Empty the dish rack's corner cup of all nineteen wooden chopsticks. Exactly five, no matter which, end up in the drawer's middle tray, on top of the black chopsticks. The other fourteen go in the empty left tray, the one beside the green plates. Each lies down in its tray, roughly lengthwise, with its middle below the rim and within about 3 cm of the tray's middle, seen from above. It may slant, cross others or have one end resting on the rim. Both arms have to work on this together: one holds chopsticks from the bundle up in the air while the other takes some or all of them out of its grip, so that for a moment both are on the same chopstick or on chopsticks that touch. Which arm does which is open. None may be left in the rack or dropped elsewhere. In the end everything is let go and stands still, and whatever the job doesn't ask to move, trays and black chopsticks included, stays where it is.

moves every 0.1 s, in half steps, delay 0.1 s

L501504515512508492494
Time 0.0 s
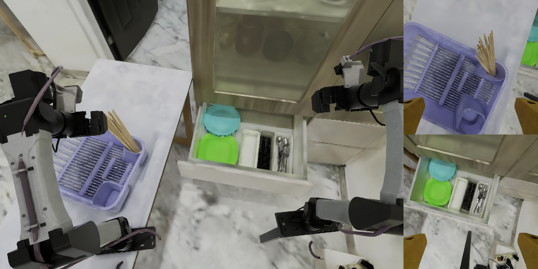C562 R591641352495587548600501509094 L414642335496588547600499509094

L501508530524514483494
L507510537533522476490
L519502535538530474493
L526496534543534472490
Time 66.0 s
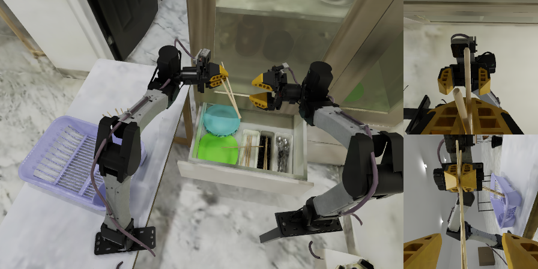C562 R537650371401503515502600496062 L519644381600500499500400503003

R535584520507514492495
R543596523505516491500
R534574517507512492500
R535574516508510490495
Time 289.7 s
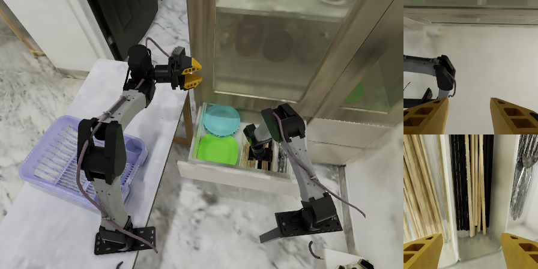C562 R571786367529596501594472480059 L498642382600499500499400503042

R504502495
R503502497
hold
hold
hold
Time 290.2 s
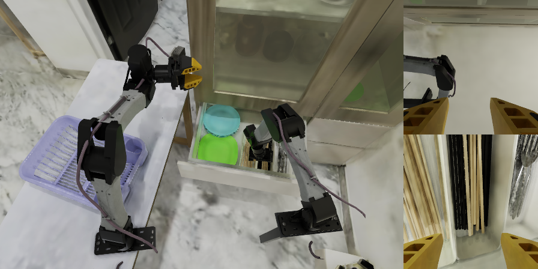C562 R572787366530595501594471480059 L498642382600499500499400503042

hold
R508504529499502497500
R514508557495502496500
R516512592499502497500
R515504587
R517508584504500500500
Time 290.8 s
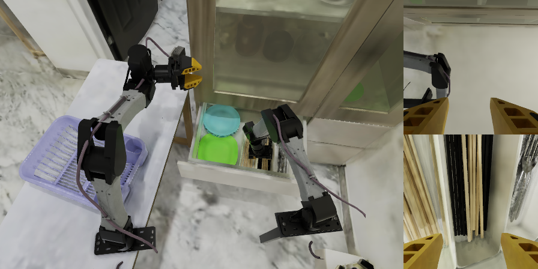C562 R573789373532595496592468479059 L498642382600499500499400503042

R517516571
R515522572501498498500
R514514557
R510516545
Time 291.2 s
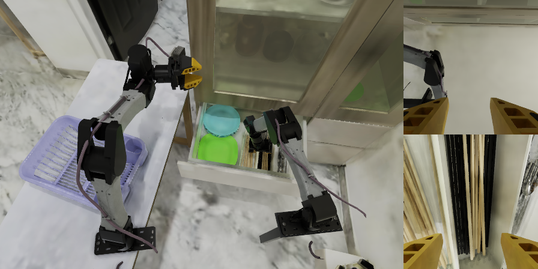C562 R575793381534594492592465480059 L498642382600499500499400503042

R507518533
R508520524
R507514520
R507510522
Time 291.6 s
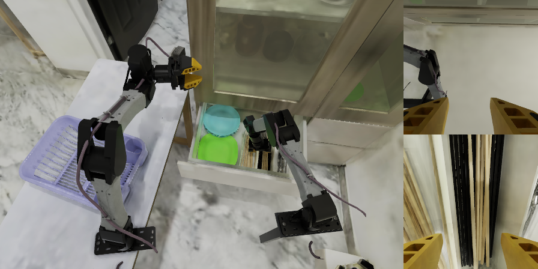C562 R575797382534594493592465480059 L498642382600499500499400503042

R506508524
R507508526
R508510524
R507510522
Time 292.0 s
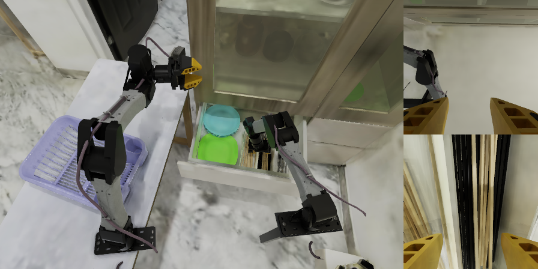C562 R575800382534594493592465480059 L498642382600499500499400503042

R507506522
R507500522
R506496524
R505494526
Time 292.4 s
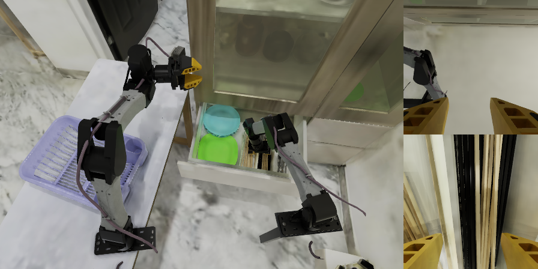C562 R576801381534594493592465480059 L498642382600499500499400503042

R505492526
R506492524
R507494522
R507494522
R507494522
R507494522
R507494522
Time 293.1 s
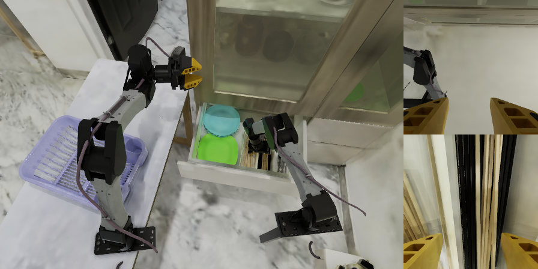C562 R576801382534594493592465480059 L498642382600499500499400503042

R505494519
R503496514
R499498508
R497498507
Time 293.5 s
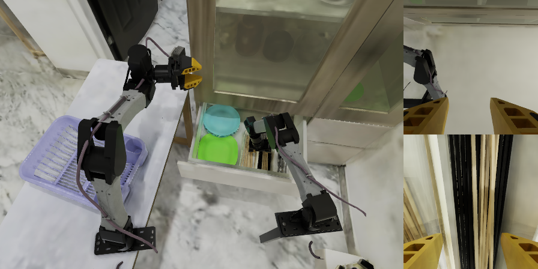C562 R577801384534594494592466480059 L498642382600499500499400503042

R498498506
R499498504
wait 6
R502504501
R506508502
R506512500
R505516498
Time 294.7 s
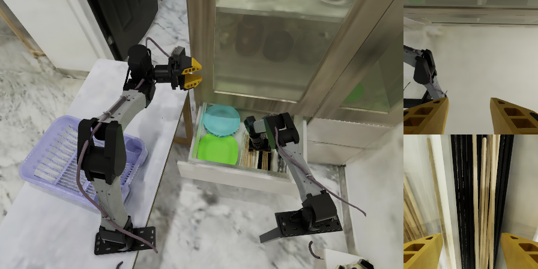C562 R577801385534594495592466480059 L498642382600499500499400503042

R504518495
R503518497
R503512499
R503506499
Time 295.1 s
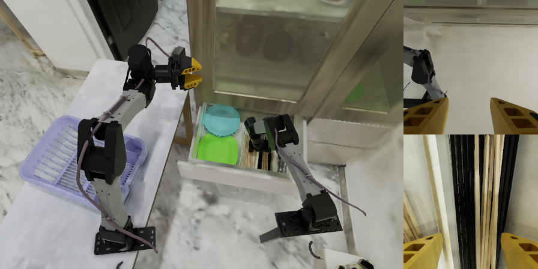C562 R577804384534594495592466481059 L498642382600499500499400503042

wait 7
R501504498
R501506498
R501508498
R501510498
R501510498
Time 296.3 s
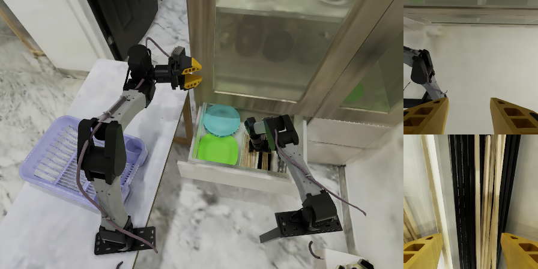C562 R577804385534594495592466481059 L498642382600499500499400503042

R499508497
R495508496
R493508497
R488508498
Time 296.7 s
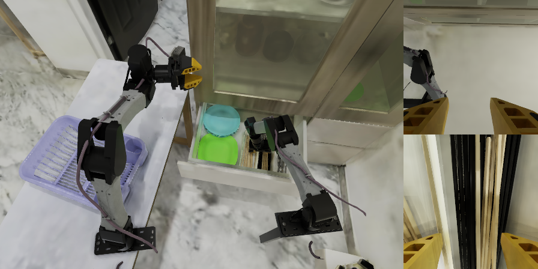C562 R577804385534594494592466481059 L498642382600499500499400503042

R484508498
R482508497
R481506499
R479506498
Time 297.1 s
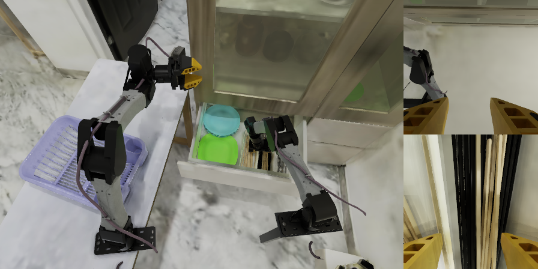C562 R577804385534594494592465481059 L498642382600499500499400503042

R477504498
R478504496
R480504496
R480504496
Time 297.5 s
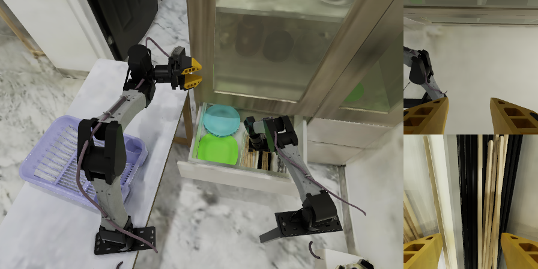C562 R577804385534594494592465481059 L498642382600499500499400503042

R482504497
R482504497
R482504497
R482504495
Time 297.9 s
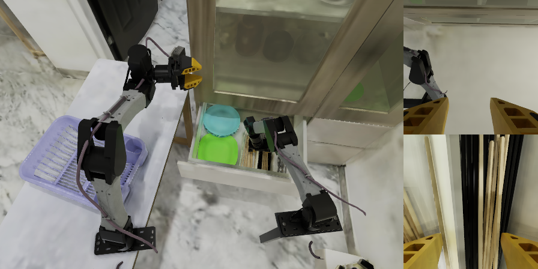C562 R577804385534594494592465481059 L498642382600499500499400503042

R482504495
R482504495
R482504495
R482504495
R482504495
R482504495
R482504495
R482504495
R482504495
R482504495
R482504495
R482504495
R482504495
R482504495
R482504495
R482504495
R482504495
R482504495
R482504495500502500517
R482504495500502500517
R482504495502502501508
R481508493
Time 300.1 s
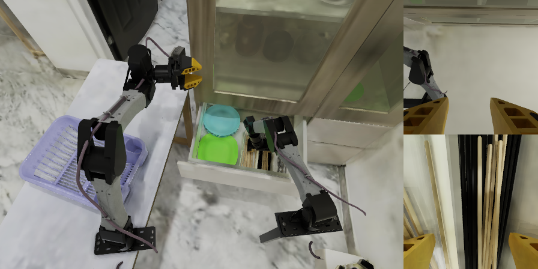C562 R577803386535594494592465481076 L498642382600499500499400503042

R482508491
R482508491
R482508491
R482508491
R482508491
R482508491
R482508491
R482508491
R482508491
R482508491
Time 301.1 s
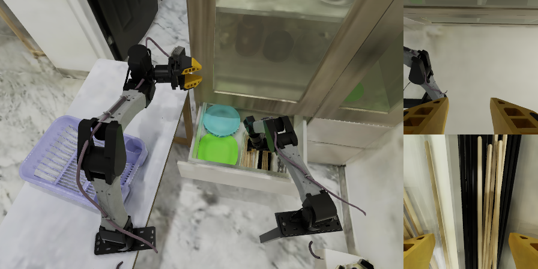C562 R577803386535594494592465481076 L498642382600499500499400503042

R482508491
R482508491
R484508492
R484508492
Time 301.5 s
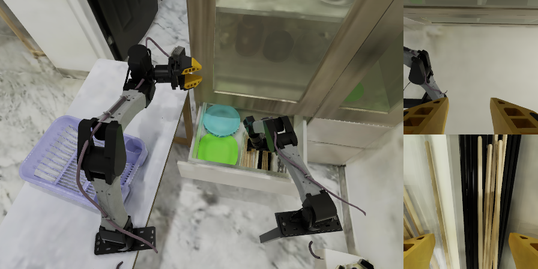C562 R577803386535593494591465480076 L498642382600499500499400503042

R484508492
R484508492
R484508492
R485508490
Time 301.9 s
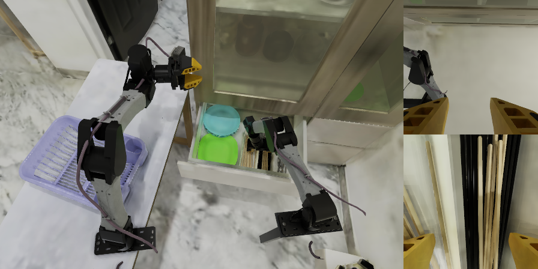C562 R576803386536593494591464480076 L498642382600499500499400503042

R487508490
R488508491
R488508491
R488508491
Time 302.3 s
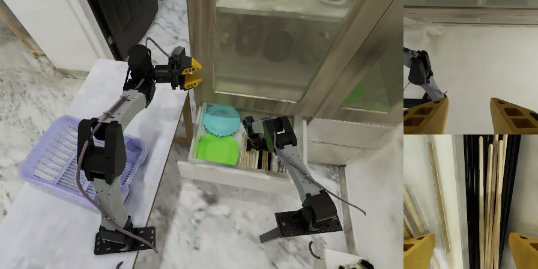C562 R576803386536593495591464480076 L498642382600499500499400503042

R488508491
R488508491
R488508491
R491508490
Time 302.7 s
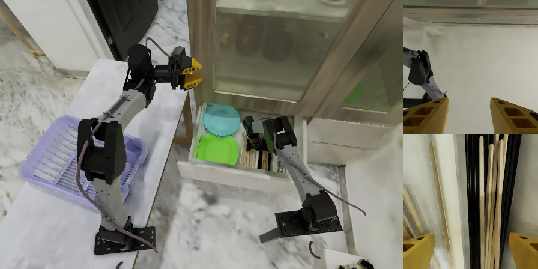C562 R576803386536593495591464479076 L498642382600499500499400503042

R490508492
R491508490
R491508490
R491508490
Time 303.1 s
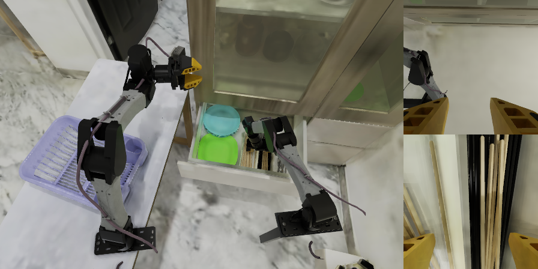C562 R576803386536593495591464479076 L498642382600499500499400503042

R493508491
R493508491
R495508490
R495508490
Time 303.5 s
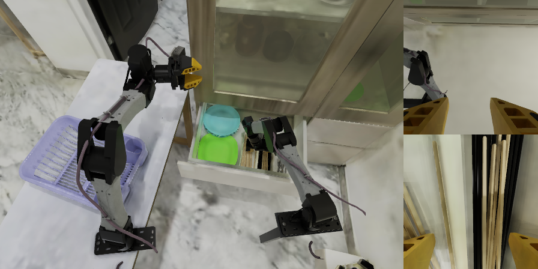C562 R575803386536593495591464479076 L498642382600499500499400503042

R495508490
R490492503500500504500
R487478516502500505500
R492462510502500505491
R496448505500500504491
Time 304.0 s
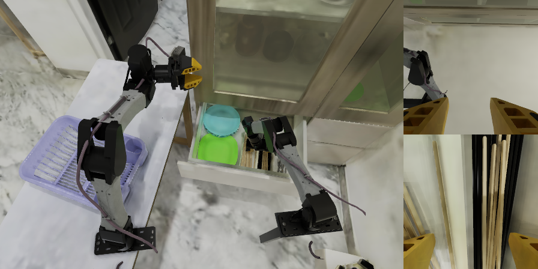C562 R575803386535593495591465479071 L498642382600499500499400503042

R505458498499500504479
R508464512503500503483
R508468524506500502492
R509474527
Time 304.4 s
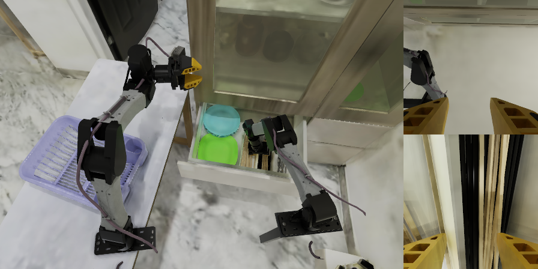C562 R576804381535593492591464481051 L498642382600499500499400503042

R509480527
R506484528
R506490528
R507496526
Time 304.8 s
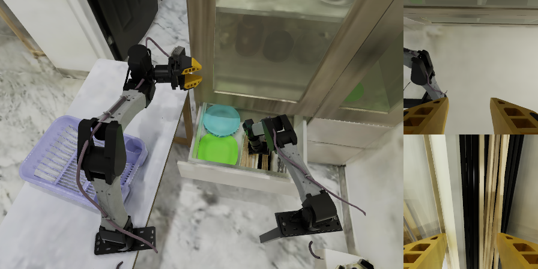C562 R575803382534594493592465480051 L498642382600499500499400503042

R511500517
R512504509
R512506509
R512502509
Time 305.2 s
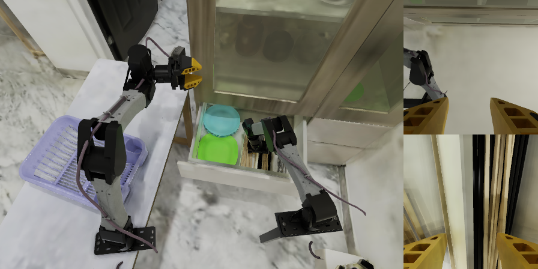C562 R575805383534594494592466480050 L498642382600499500499400503042

R512498509
R512496509
R512496509
R512498507
R512496509
R512496507
R512498507
R512498507
R512496509
R512496509
R512496509
R512498509
R512498509
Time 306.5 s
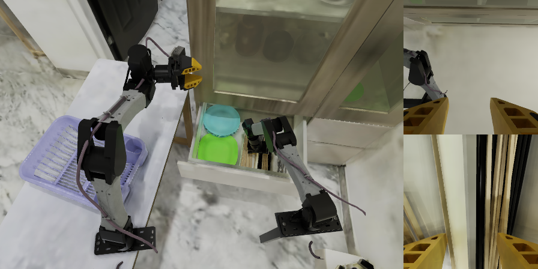C562 R575805383534594494592465480050 L498642382600499500499400503042

R512498507
R512498507
R512498507
R512498507
R512498507
R512498507
R512496507
R512498507
R513498505
R513496505
R513496505
R513498505
R513498505
R502482516504500501500
R492468527506500502500
R502460516502500501500
R515450506500500500500
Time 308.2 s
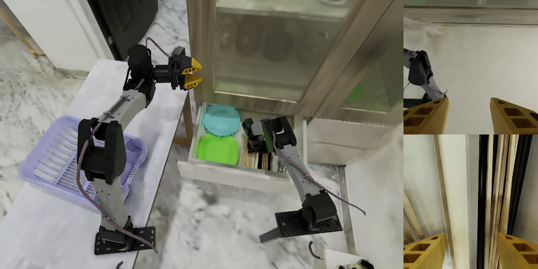C562 R575805383534594494592465480050 L498642382600499500499400503042

R515458506
R510466519
R509474527
R509476527
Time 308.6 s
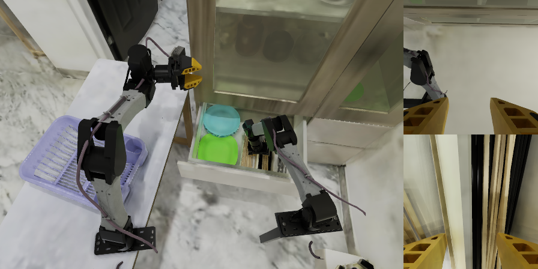C562 R575804381534594492592465481050 L498642382600499500499400503042

R509476527
R509474527
R509474527
R509476527
R509476527
R509474527
R509474527
R509476527
R509476527
R509474527
R509474527
R509476527
R509474527
R509474527
R509476527
R509474527
R509474527
R509476527
R509476527
R509474527
R509474527
R509474527
R509474527
R509474527
R509476527
R509476527
R507478526
R505478526
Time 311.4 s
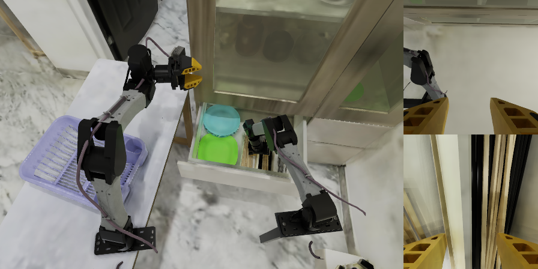C562 R576804381533594492592466481050 L498642382600499500499400503042

R505478526
R505478526
R505478526
R505478526
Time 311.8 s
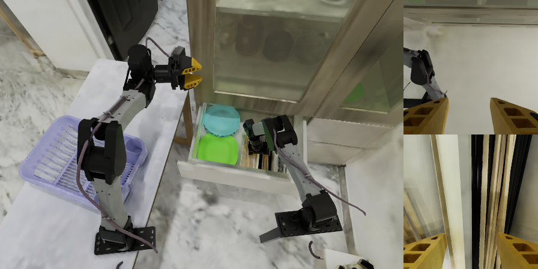C562 R576804381533594492592466481050 L498642382600499500499400503042

R504480523
R504484519
R502486516
R502486516
